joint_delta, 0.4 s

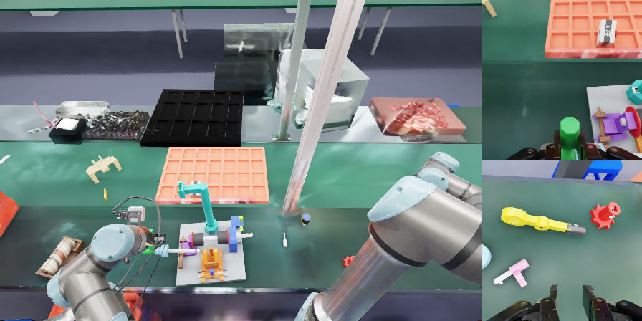R joints 48 -68 97 -96 -85 -37, 470 -518 81, -22 33 -92, 15 94 30, 32. L joints 45 -146 147 -107 -67 -226, 311 331 181, 45 10 -89, 10 -99 -6, 20. Camera -59 10 974, 68 4 -73, 5 -100 0

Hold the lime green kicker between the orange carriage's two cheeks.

R491535457503477552499 L523494507491496518480
